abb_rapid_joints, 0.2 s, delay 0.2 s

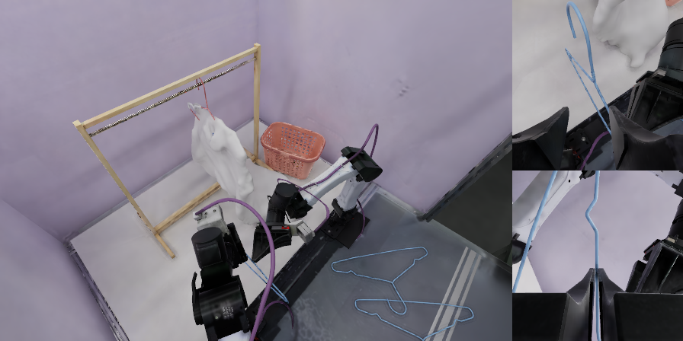R joints 65 90 54 48 -59 -66, 65 150 316, -57 81 11, 25 4 97, 3. L joints -27 50 91 -77 12 -9, 132 193 355, 60 -53 -59, -50 -83 24, 44. Camera -105 333 990, 44 -46 -77, -72 -70 0
T_ROB_R: MoveAbsJ [65.1,90.3,54.3,48.2,-58.8,-66.2], vmax, fine, tool0;
T_ROB_R: g_MoveTo 3.0;
T_ROB_L: MoveAbsJ [-27.4,50.1,90.6,-77.5,11.7,-9.3], vmax, fine, tool0;
T_ROB_L: g_MoveTo 43.8;

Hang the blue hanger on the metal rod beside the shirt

T_ROB_R: MoveAbsJ [64.4,92.6,54.9,49.6,-58.1,-67.2], vmax, fine, tool0;
T_ROB_R: g_MoveTo 0.0;
T_ROB_L: g_MoveTo 43.6;
